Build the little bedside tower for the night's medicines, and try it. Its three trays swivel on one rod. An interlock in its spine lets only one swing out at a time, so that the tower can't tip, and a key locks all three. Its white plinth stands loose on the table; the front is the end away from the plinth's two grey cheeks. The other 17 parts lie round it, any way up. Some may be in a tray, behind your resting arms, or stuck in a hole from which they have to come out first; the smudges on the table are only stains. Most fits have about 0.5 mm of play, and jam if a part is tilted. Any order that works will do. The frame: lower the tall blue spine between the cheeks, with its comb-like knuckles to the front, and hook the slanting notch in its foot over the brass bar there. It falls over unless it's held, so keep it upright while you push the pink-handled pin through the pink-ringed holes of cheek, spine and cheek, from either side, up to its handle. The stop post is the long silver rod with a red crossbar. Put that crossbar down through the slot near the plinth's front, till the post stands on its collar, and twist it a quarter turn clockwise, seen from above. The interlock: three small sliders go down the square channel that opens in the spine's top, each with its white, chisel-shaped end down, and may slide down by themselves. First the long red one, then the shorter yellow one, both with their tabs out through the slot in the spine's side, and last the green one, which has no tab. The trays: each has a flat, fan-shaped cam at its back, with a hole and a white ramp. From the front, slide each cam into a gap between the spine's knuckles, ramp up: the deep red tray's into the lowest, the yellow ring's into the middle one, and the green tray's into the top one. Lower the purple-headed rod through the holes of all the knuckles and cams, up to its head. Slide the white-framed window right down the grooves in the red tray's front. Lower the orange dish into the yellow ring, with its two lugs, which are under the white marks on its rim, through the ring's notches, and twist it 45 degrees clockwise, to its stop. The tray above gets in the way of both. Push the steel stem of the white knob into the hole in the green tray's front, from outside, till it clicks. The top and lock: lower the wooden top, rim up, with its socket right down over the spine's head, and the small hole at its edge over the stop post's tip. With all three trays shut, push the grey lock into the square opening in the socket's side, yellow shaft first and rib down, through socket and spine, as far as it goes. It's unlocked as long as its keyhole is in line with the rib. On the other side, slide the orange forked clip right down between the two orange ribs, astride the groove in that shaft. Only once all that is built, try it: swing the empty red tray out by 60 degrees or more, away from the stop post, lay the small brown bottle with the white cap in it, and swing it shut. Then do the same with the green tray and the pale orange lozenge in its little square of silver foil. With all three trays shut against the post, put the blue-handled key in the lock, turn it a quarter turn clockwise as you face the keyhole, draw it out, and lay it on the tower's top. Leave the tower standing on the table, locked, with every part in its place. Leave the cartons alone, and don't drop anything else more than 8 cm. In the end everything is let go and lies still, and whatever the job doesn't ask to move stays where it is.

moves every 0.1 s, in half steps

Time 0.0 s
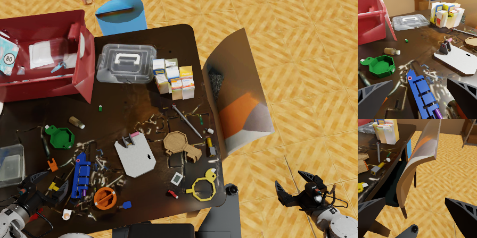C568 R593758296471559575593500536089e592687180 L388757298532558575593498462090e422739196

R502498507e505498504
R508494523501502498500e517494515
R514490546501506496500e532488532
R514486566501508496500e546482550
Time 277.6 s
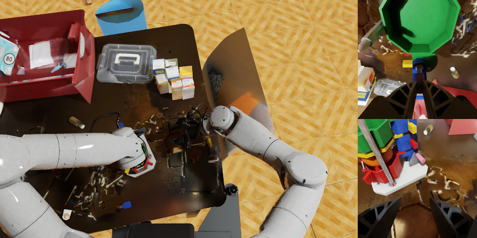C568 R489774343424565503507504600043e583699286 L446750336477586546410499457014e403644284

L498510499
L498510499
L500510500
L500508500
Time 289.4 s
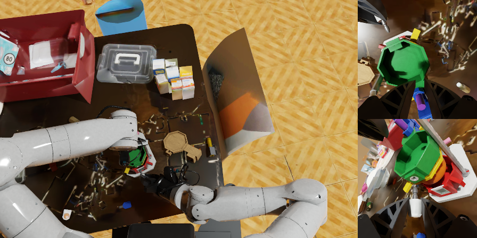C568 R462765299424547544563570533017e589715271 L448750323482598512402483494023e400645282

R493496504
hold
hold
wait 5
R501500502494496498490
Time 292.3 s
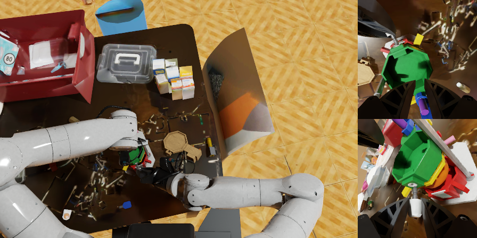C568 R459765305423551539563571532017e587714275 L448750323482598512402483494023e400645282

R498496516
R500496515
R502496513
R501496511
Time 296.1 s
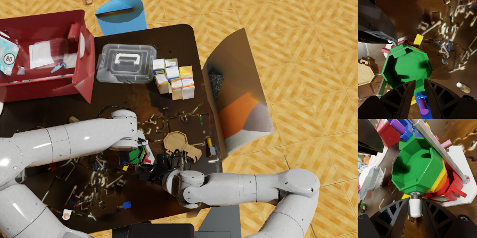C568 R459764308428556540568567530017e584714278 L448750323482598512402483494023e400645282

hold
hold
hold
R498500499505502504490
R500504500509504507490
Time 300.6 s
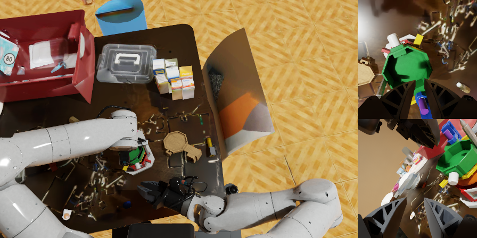C568 R463752288409516538536574557027e595708270 L448750323482598512402483494023e400645282

R502504494
R502504501
hold
hold
L537506496499510496500e509506511
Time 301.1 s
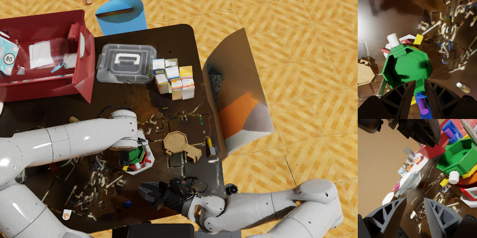C568 R463752287409515537536574557027e595708270 L449750323483598512402483495023e401645283

L617520483499530483500e535524539
L682530460497546472500e553542557
L658526449494538476500e548542549
L574516465495518488500e524524524
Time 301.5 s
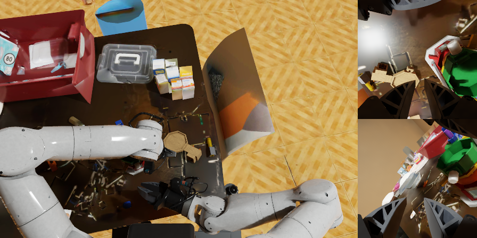C568 R463753287409515537536574557027e595708270 L477754317501599512402498518023e408651291

L517506490
hold
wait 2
L510506507501502498500e505506505
L537526525500510492500e518522518
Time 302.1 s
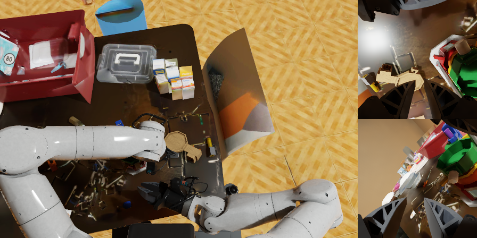C568 R463753287409515537536574557027e595708270 L480755317503599512402501521023e410653292

L567550542499520483500e531546532
L584574547495526480500e543568539
L590592536491528481500e551584541
L584600518488530482500e554590536
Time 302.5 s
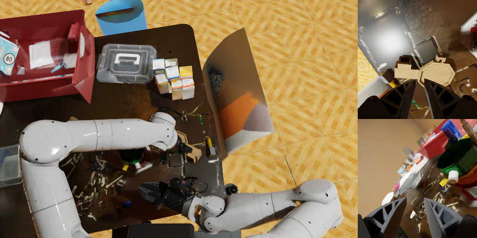C568 R463753287409515537536574557027e595708270 L498770326520598507410515540023e418666299

L570598501487526486500e549586524
L550582491488520490500e541572516
L530552488491512493500e525548507
L512522493e510520503
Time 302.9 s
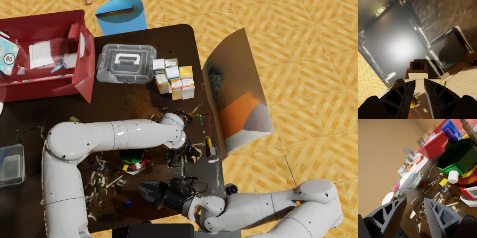C568 R463753287409515537536574557027e595708270 L507783325527596498417524550023e425678302

L502506499
hold
hold
hold
L502508501502500501533
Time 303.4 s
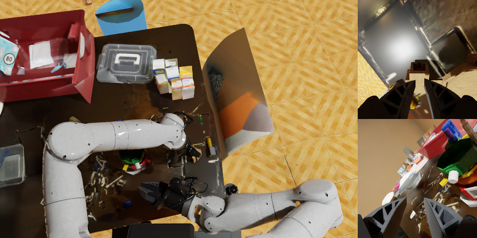C568 R463753287409515537536574557027e595708270 L507784325527596498417524550030e425679302

L502514499502500501533
L503518497499500502520
L502516499
L505522497
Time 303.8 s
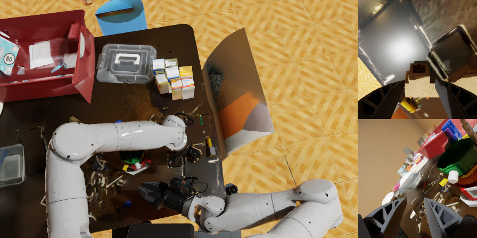C568 R463753287409515537536574557027e595708270 L508787325526597498417523550055e427680303

L507528496
L505518495
L505518495
L504524499
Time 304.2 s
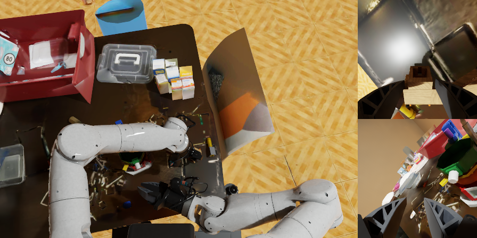C568 R463753287409515537536574557027e595708270 L509791325526597498417523550055e429683303

L503522497
L503512497
L502508499
L500504500500500500460
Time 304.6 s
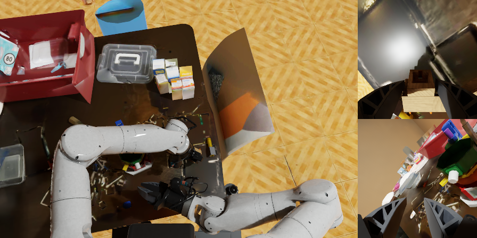C568 R463753287409515537536574557027e595708270 L509793324526597498417524550048e430685303

L500502500500500500460
L500500500500500500460
L500500500500500500466
L500500500500500500466
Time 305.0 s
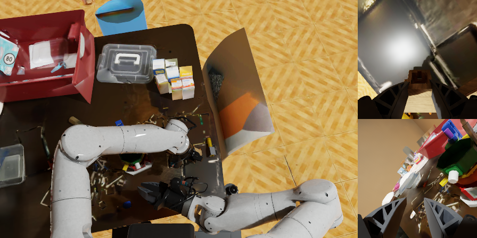C568 R463753287409515537536574557027e595708270 L509793324526597498417524550034e430685303

L500500500500500500466
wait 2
L500490500
L500480500
L499472502
L499468504
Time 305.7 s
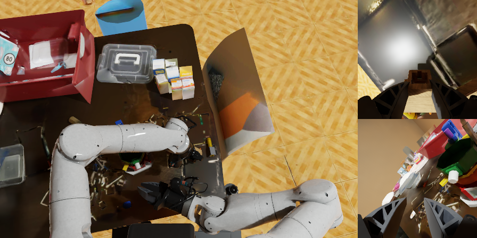C568 R463753287409515537536574557027e595708270 L509790324526597498417524550035e429683303

L499468502
L499468502
L499466502
L501466502
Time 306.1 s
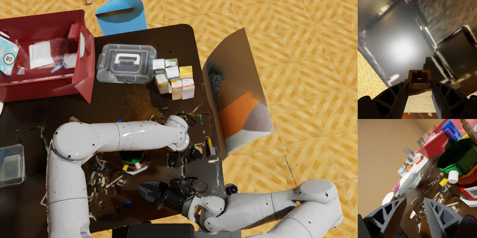C568 R463753287409515537536574557027e595708270 L509784324526597498417524550035e428679303

L501466502
L499474502
L499486502
L499494502
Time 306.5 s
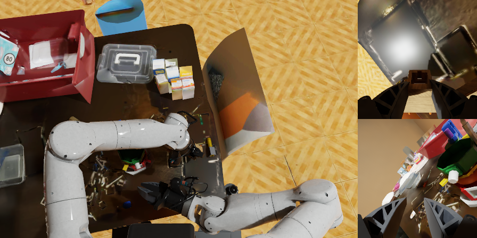C568 R463753287409515537536574557027e595708270 L510780324526597498417524550035e427676303

hold
hold
L499494504e498496499
L498488514502492501490e500486500
L494478529504482501490e504474499
